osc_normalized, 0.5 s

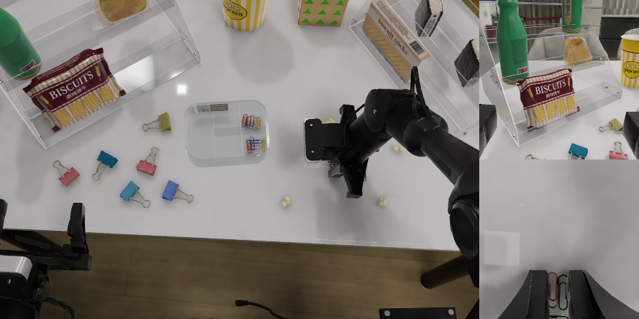R 325 -154 14, -2 20 -98, 100 3 -2, 11. L 180 289 178, 100 -1 -3, -1 -100 -6, 90. Camera 7 6 850, 36 1 -93, 4 -100 0

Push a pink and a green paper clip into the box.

[-0.020, -0.008, 0.110, -0.014, 0.012, 0.000, 0.80, 0.000, 0.000, 0.000, 0.000, 0.000, 0.000, -1.00]
